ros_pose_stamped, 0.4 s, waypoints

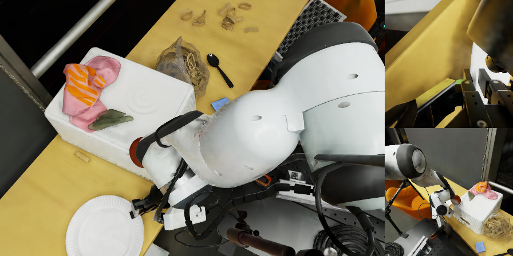R 540 367 35, 45 56 -69, 44 54 72, 15. Camera 333 414 945, 19 -36 -91, -88 -47 0
pose: {position: {x: 0.5396, y: 0.3665, z: 0.0353}, orientation: {x: 0.307, y: 0.867, z: 0.370, w: 0.128}}
gripper: {position: 0.0154}

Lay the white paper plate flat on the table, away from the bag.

pose: {position: {x: 0.5406, y: 0.3667, z: 0.0261}, orientation: {x: 0.312, y: 0.865, z: 0.370, w: 0.131}}
gripper: {position: 0.0161}
